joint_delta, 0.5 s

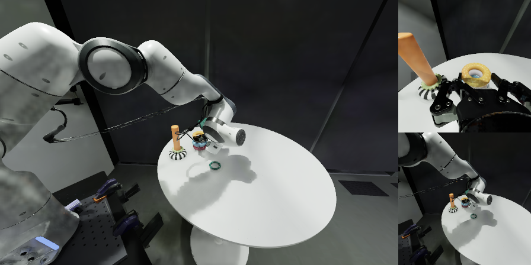R joints -14 52 -2 -87 72 105 43, 692 33 87, 20 89 -42, 98 -22 0, 84. Camera 187 -487 513, 60 63 -49, 72 -70 -2

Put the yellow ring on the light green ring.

R496394491422486480523486
